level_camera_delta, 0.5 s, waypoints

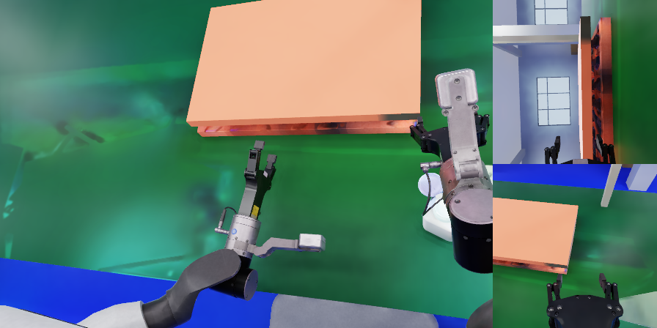R 78 683 315, 2 57 82, 100 -2 -2, 71. L -255 763 339, 29 0 96, 1 100 0, 69. Camera 863, -34 87 37, 93 36 0

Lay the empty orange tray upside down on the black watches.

done
